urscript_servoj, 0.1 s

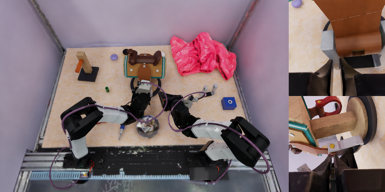R joints 43 74 18 41 30 101, 305 -92 141, 94 22 -25, -26 2 -97, 5. L joints -54 106 48 32 -51 -7, 353 32 78, 96 -1 -29, -8 -97 -22, 9. Camera -161 -26 951, 49 2 -87, 0 -100 -3
servoj([0.7571, 1.2961, 0.3107, 0.7197, 0.5155, 1.7710]) # right
rq_move(240) # right
servoj([-0.9494, 1.8483, 0.8433, 0.5544, -0.8960, -0.1238]) # left
rq_move(229) # left

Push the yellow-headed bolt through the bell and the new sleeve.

servoj([0.7569, 1.2916, 0.3104, 0.7163, 0.5187, 1.7741]) # right
servoj([-0.9515, 1.8511, 0.8414, 0.5491, -0.9068, -0.1279]) # left
rq_move(255) # left
